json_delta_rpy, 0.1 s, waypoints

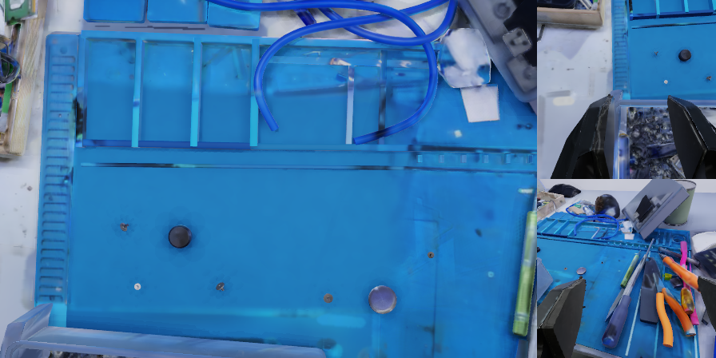R 168 -209 134, 92 27 -28, 26 -96 -4, 80. L 244 147 100, 66 -3 -75, -5 -100 0, 36. Camera 352 4 497, 1 2 -100, 3 -100 -2

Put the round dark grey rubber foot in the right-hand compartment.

{"left": {"position": {"x": 22.7, "y": -13.8, "z": -8.6}, "rotation": {"roll": 0.4, "pitch": 1.3, "yaw": 0.7}, "grip": 0.47}}
